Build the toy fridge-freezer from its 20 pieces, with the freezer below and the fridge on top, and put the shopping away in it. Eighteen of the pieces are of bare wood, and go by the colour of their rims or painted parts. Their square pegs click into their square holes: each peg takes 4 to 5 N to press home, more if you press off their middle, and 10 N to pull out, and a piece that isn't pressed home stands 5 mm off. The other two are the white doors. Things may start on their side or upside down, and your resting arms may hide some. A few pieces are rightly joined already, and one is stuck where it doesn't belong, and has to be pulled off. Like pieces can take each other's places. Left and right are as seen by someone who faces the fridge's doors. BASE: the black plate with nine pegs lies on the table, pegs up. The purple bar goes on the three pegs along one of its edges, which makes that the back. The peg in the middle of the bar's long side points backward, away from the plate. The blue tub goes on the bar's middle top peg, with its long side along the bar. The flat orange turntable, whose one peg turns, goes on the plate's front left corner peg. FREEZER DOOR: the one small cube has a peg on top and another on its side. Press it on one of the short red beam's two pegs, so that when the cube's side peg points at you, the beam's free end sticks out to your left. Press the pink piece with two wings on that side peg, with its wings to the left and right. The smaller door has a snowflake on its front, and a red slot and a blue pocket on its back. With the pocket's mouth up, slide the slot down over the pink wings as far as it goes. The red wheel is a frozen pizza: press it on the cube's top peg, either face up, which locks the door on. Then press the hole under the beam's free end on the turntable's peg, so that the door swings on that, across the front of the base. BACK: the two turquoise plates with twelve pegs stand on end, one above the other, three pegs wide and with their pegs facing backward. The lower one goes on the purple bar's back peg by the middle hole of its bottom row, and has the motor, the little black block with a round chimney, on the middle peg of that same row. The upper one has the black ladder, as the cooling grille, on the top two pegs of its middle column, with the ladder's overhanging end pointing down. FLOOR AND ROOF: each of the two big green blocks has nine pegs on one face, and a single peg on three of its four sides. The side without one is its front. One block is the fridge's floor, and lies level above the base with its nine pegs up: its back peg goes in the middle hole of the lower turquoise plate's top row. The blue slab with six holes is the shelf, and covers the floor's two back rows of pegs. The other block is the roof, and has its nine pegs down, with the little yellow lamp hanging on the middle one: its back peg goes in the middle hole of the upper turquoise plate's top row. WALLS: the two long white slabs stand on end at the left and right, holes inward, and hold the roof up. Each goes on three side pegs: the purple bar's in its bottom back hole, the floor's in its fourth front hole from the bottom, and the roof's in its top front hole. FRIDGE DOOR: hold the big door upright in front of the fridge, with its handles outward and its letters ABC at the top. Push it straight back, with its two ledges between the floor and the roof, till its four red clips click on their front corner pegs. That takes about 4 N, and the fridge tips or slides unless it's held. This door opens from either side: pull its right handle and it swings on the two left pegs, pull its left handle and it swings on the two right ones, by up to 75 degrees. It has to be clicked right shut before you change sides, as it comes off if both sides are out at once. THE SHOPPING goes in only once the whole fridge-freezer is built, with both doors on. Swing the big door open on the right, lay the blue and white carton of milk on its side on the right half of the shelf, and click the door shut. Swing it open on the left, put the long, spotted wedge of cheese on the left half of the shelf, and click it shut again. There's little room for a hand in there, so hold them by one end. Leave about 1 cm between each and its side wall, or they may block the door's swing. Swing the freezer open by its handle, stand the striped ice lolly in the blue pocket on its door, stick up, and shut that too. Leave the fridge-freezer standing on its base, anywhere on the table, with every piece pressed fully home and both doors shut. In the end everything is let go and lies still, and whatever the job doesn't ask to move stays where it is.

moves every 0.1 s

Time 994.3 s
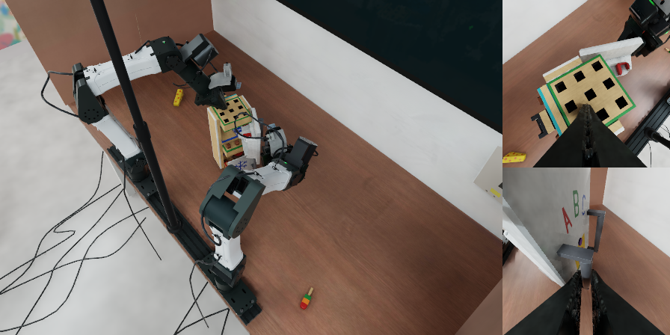C554 R512723435460539583590499544011 L479698452557582496494500400000

R501494503502496500490 L490529501498498512500
R500497502502496500490 L490529502498498512500
R499499501501496501490 L491530502498498512500
R498499500501496501490 L491529501498498512500
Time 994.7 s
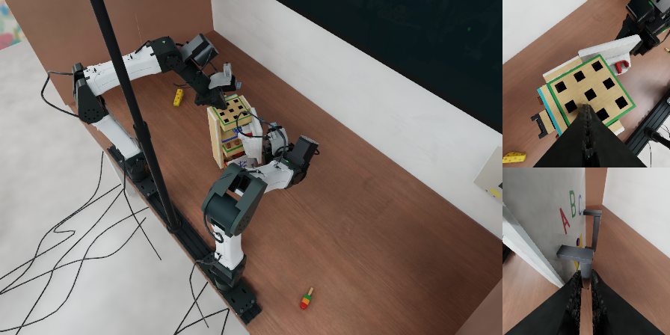C554 R512723436460539583590499544011 L479698452557582496494500400000

R498499499501496501490 L490529501498498512500
R497499498501496501490 L490529502498498512500
R497499498501496501490 L490529501498498512500
R497499498501497500490 L490529501498498512500
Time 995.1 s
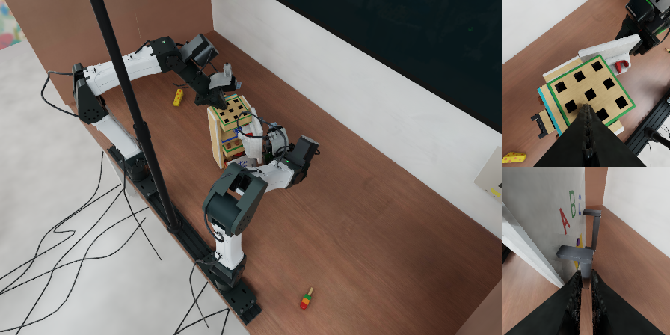C554 R512723436460539583590499544010 L479698452557582496494500400000

R497499499501497500490 L490529502498498512500
R497499498501497501490 L491529502498498512500
R497499498501497501490 L490529502498498512500
R497499498501497501490 L490529501498498512500
R497499498501497501490 L490529501498498512500
R497499498500497501490 L490530501498498512500
R497499499501497500490 L490530501498498512500
R498498499 L490529502498498512500
R498499499 L491528502498498512500
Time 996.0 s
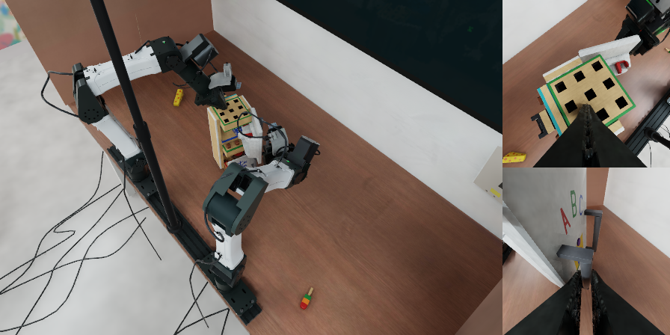C554 R512723436459539583589499545010 L479698452557582496494500400000

R498498499 L491529502498498512500
R498498499 L490529501498498512500
R498498499 L490529501498498512500
R498498499 L490529501498498512500
R498498499 L490529502498498512500
R499498500 L490529502498498512500
L490529501498498512500
